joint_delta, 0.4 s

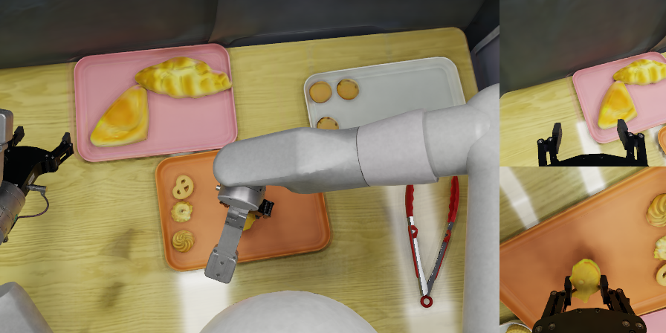R joints 84 16 -115 -96 0 17 62, 322 -1 54, 0 0 -100, 41 91 0, 36. L joints 2 9 -23 -116 22 52 -58, 461 312 183, 78 -24 -58, -28 -96 1, 71. Camera 113 25 1140, 25 -4 -97, -15 -99 0

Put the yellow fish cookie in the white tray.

R537590458479491429471483
